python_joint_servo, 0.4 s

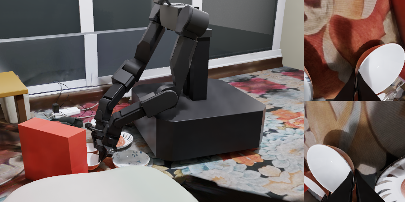R joints -33 -9 47 -26 -109 -34 4, 567 27 39, 32 24 -92, -74 -53 -40, 4. L joints 21 -4 -12 46 105 42 6, 571 184 39, 41 -2 -91, 91 -3 41, 3. Torso joints 328. Base. Camera 778 1689 895, -28 -90 -34, -95 30 0
right.servo_j([-0.578, -0.151, 0.827, -0.461, -1.902, -0.592, 0.062])
right.gripper.move(0.004)
left.servo_j([0.366, -0.064, -0.212, 0.811, 1.828, 0.735, 0.100])
left.gripper.move(0.003)
torso.move(0.328)
base.move(0.000, 0.000, 0.000)

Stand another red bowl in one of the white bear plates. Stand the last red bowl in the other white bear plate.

right.servo_j([-0.574, -0.121, 0.859, -0.537, -1.926, -0.655, 0.042])
right.gripper.move(0.000)
left.servo_j([0.370, -0.060, -0.217, 0.828, 1.828, 0.779, 0.107])
left.gripper.move(0.000)
